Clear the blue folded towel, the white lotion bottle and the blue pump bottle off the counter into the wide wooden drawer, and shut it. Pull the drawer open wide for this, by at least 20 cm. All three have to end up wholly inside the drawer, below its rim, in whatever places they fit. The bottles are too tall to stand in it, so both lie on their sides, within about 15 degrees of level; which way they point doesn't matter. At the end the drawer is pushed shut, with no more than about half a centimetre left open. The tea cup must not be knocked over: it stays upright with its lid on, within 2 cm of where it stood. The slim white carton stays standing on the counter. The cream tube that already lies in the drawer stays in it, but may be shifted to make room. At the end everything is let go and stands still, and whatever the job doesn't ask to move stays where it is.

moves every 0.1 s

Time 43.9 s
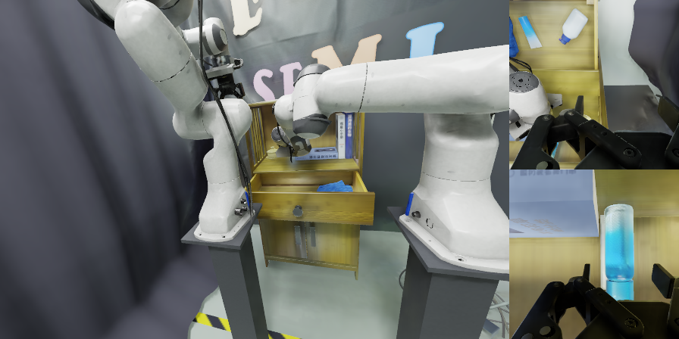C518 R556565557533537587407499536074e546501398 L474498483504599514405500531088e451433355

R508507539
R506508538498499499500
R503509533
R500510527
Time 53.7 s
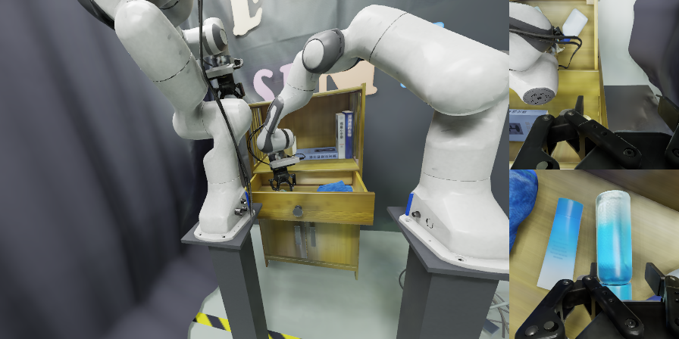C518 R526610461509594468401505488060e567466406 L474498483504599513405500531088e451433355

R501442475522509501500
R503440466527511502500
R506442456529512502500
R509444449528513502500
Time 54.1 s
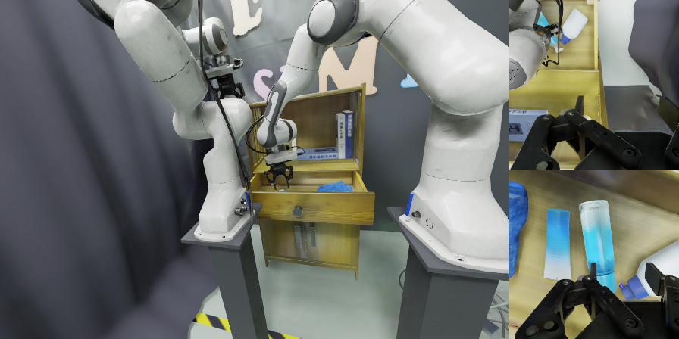C518 R522599459506599489400506498060e567452395 L474498483504599513405500531088e451433355

R513450445525513503500
R514457444522512504500
R516465443517511504500
R516472443513510505500
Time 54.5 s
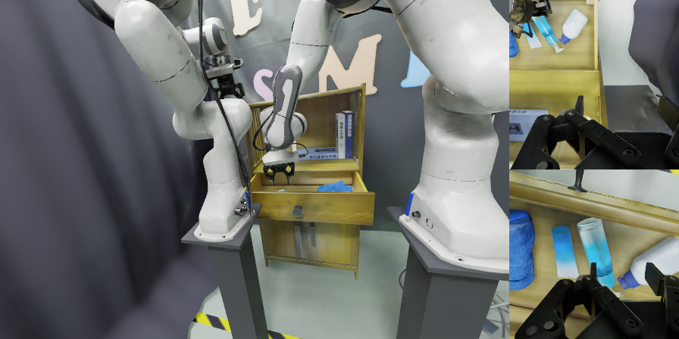C518 R521587445506598517401504511060e567439375 L474498483504599513405500531088e451433355

R515478442509510505500
R515483441506509505500
R517489441504508504500
R520494443503508504500
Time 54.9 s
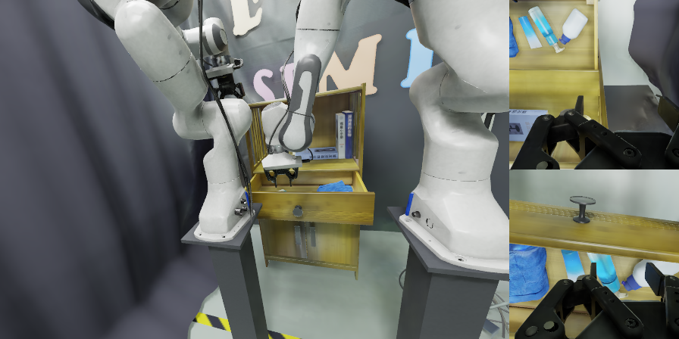C518 R521584434506597525402501519060e569435365 L474498483504599513405500531088e451433355

R525499447504507503500
R529503450504507503500
R535509454504506502500e508492474
R539514458504506501500e501497472
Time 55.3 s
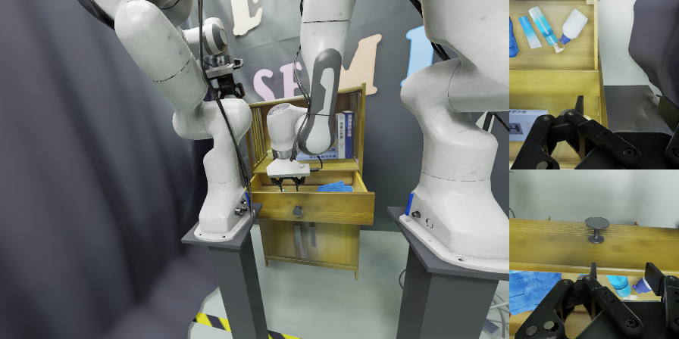C518 R527585421508594533403499525060e568434354 L474498483504599513405500531088e451433355

R549522464506507499500
R556530469508507497500
R557535475509506496500
R554538482509505496500
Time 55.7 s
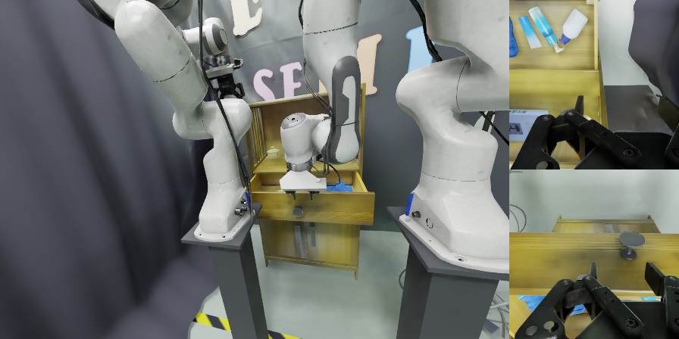C518 R539593413512591539405500531060e562438344 L474498483504599513405500531088e451433355

R545535494508504497500
R537532503506503498500
R530522517503503499500
R526512528
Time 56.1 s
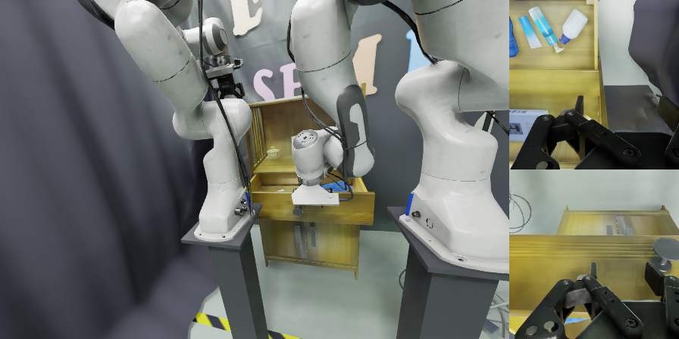C518 R548602415517588545405502532060e549451336 L474498483504599513405500531088e451433355

R524505545
R524501556
R528499566
R531497573
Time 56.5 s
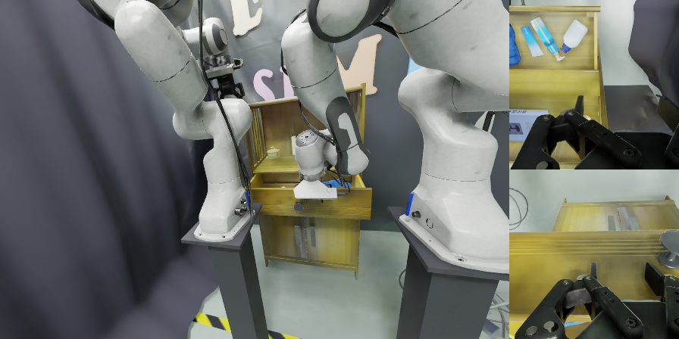C518 R553603430516588544406500534060e544457346 L474498483504599513405500531088e451433355

R532497576
R532497576
R531497575
R530497574
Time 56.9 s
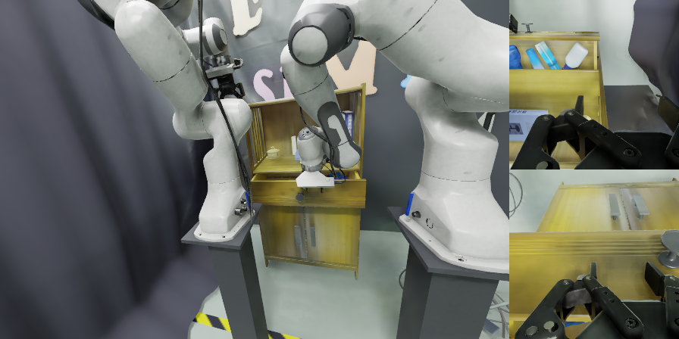C518 R559603449517588544406501534060e543460363 L474498483504599513405500531088e451433355

R528497567
R526497562
R522497547
R517497536
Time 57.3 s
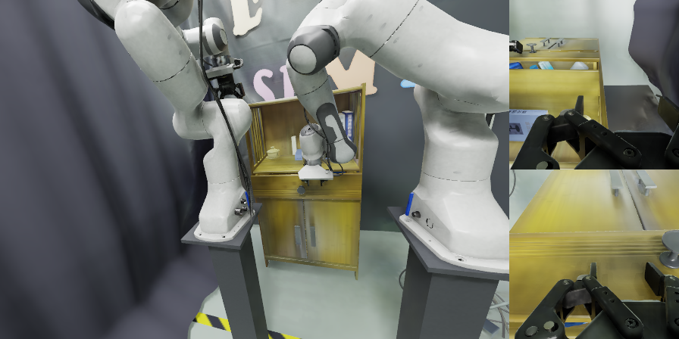C518 R566604469516588544406500534060e548462381 L474498483504599513405500531088e451433355

R514497525
R511496519
R509496512
R507495508
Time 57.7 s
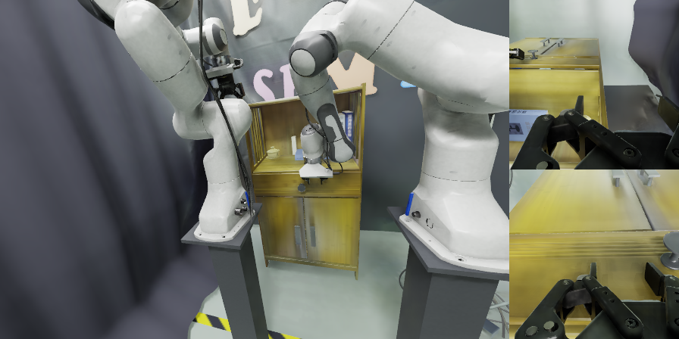C518 R568604474516588544406500534060e551462386 L474498483504599513405500531088e451433355

R506494504
R506494503
R506494502
R506494502
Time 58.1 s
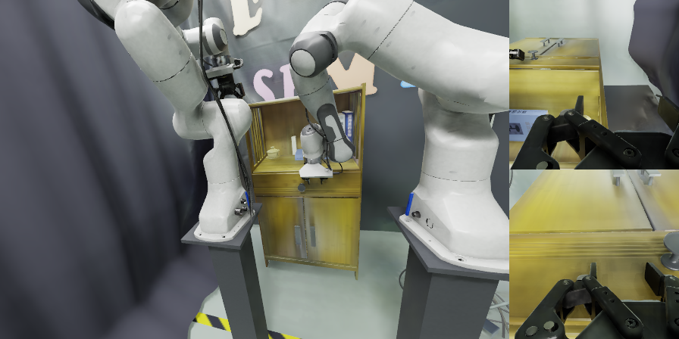C518 R568604475516588544406500534060e551462387 L474498483504599513405500531088e451433355

R506494502
R505494502
R505494502
R501493489
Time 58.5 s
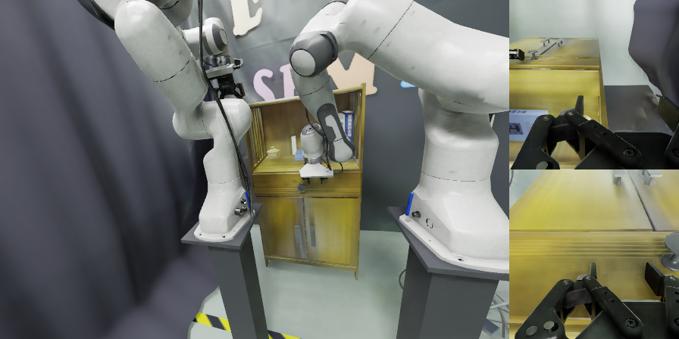C518 R568604475516588544405501532060e551462386 L474498483504599513405500531088e451433355

R497492477
R492485462
R486479447
R483474441
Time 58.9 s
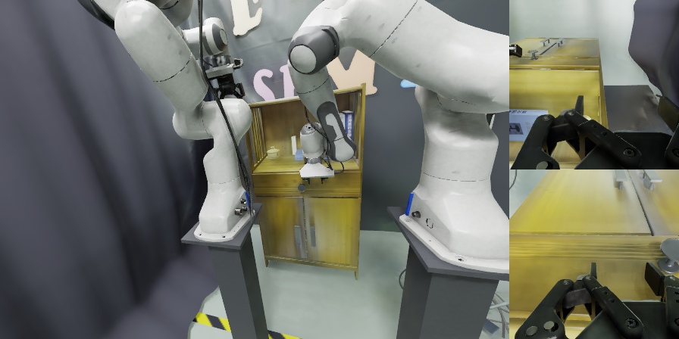C518 R567601469517588545405503531060e549460381 L474498483504599513405500531088e451433355

R484471441500502502500
R490478454500503502500
R496485467499504503500
R500492478499504503500
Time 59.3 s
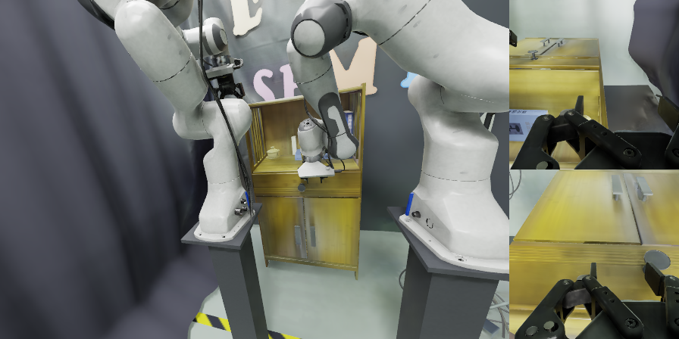C518 R563596460517587545405503530060e549455370 L474498483504599513405500531088e451433355

R502495484499504503500
R501496487499504503500
R499497487499503503500
R498497488499502503500
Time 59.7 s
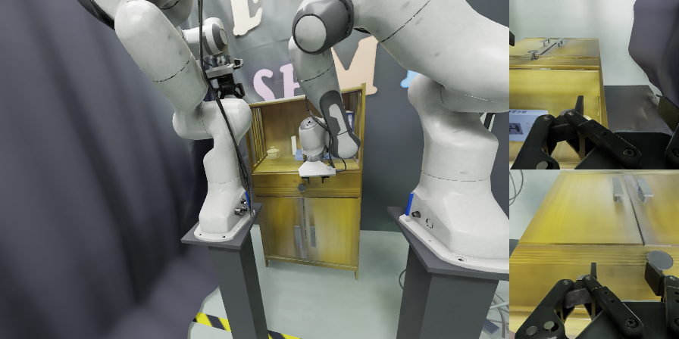C518 R564596459517588545405502532060e550453370 L474498483504599513405500531088e451433355

R497497491
R498498494
R498499498
hold
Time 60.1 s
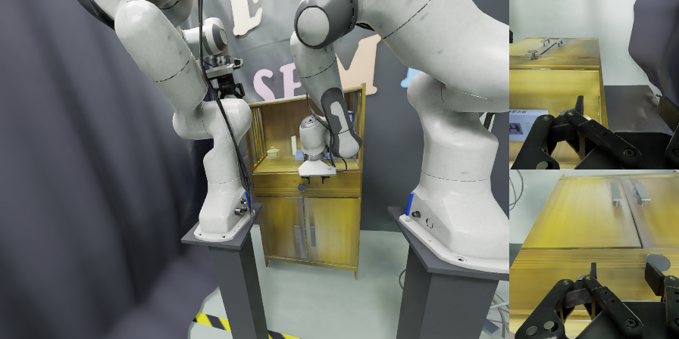C518 R563595456516589544406501534060e551451369 L474498483504599513405500531088e451433355

R500501502
R500501502
R500501502
R500501502
R500501502
R500501502
R500501502
R500501502
R500501502
R500501502
R500501502
R500501502
R500501502
hold
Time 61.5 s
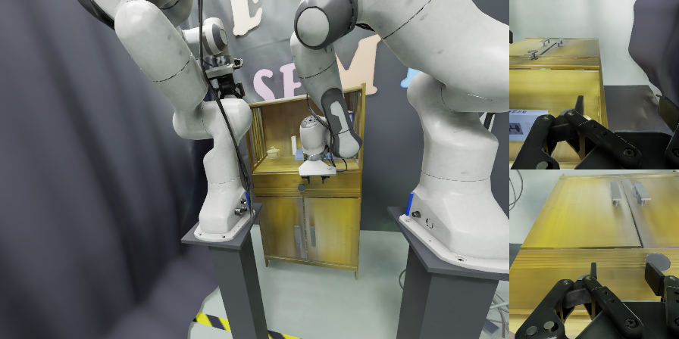C518 R564595456516588544406500533060e551452369 L474498483504599513405500531088e451433355

hold
hold
hold
hold
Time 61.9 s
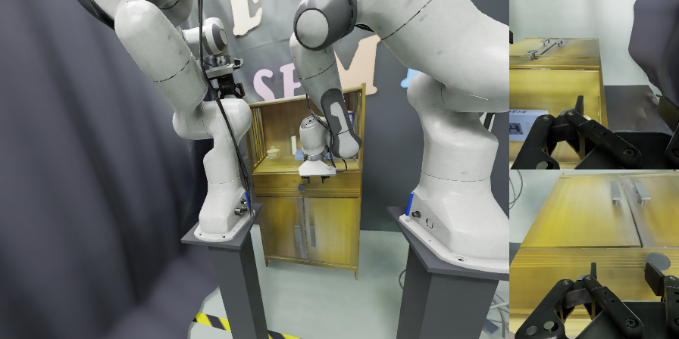C518 R564595456516588544406500533060e550452369 L474498483504599513405500531088e451433355

hold
hold
hold
hold
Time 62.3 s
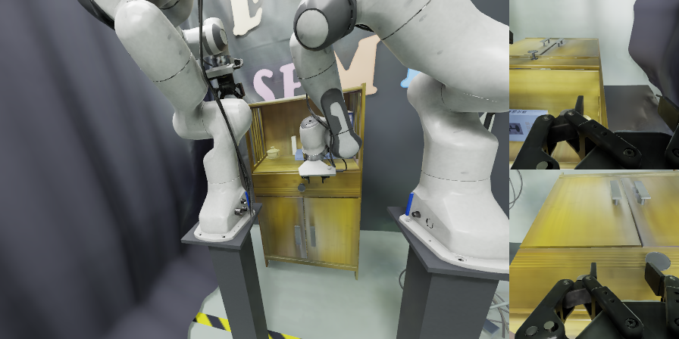C518 R564595457516588544406500533060e550452369 L474498483504599513405500531088e451433355

hold
hold
hold
hold
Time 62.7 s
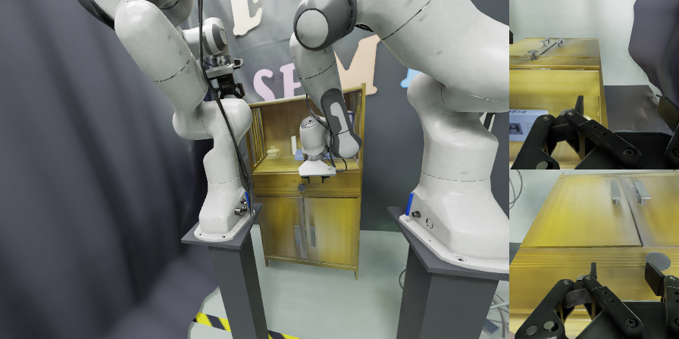C518 R564595457516588544406500533060e550452369 L474498483504599513405500531088e451433355

hold
hold
hold
hold
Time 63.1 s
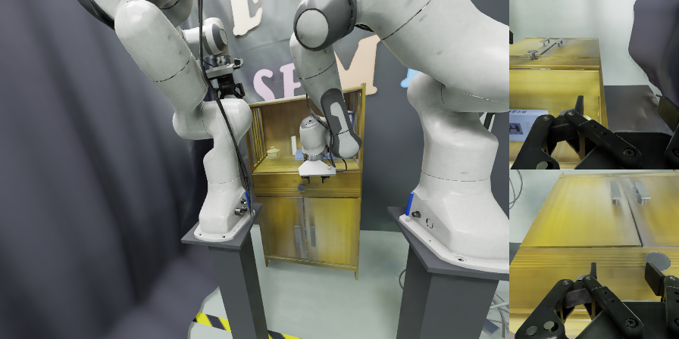C518 R564595457516588544406500533060e550452369 L474498483504599513405500531088e451433355

done
